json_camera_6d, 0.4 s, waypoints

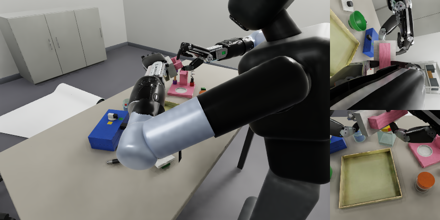R 55 -186 770, -75 57 -34, -38 -79 -48, 21, tips 1 28 142, -8 68 131, -10 40 76, -28 43 76, -45 48 72. L -12 -152 739, 13 3 99, -40 -91 8, 28, tips -20 19 140, -11 63 127, 0 49 79, 16 48 69, 34 54 70. Camera 496, 0 -83 -56
{"right": {"position": [0.055, -0.186, 0.770], "rotation": [0.542, 0.227, -0.809, -0.382, -0.790, -0.479], "gripper": 0.021, "thumb": [0.001, 0.028, 0.142], "index": [-0.008, 0.068, 0.131], "middle": [-0.010, 0.040, 0.076], "ring": [-0.028, 0.043, 0.076], "little": [-0.045, 0.048, 0.072]}, "left": {"position": [-0.012, -0.152, 0.739], "rotation": [-0.907, 0.408, 0.108, -0.402, -0.913, 0.076], "gripper": 0.028, "thumb": [-0.020, 0.019, 0.140], "index": [-0.011, 0.063, 0.127], "middle": [0.000, 0.049, 0.079], "ring": [0.016, 0.048, 0.069], "little": [0.034, 0.054, 0.070]}}

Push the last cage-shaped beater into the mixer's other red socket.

{"right": {"position": [0.055, -0.186, 0.770], "rotation": [0.542, 0.227, -0.809, -0.383, -0.790, -0.478], "gripper": 0.000, "thumb": [0.001, 0.028, 0.142], "index": [-0.008, 0.068, 0.131], "middle": [-0.010, 0.040, 0.076], "ring": [-0.028, 0.043, 0.076], "little": [-0.045, 0.048, 0.072]}, "left": {"position": [-0.018, -0.151, 0.708], "rotation": [-0.907, 0.409, 0.103, -0.402, -0.912, 0.078], "gripper": 0.033, "thumb": [-0.020, 0.019, 0.140], "index": [-0.011, 0.063, 0.126], "middle": [0.000, 0.049, 0.079], "ring": [0.016, 0.048, 0.069], "little": [0.034, 0.054, 0.070]}}
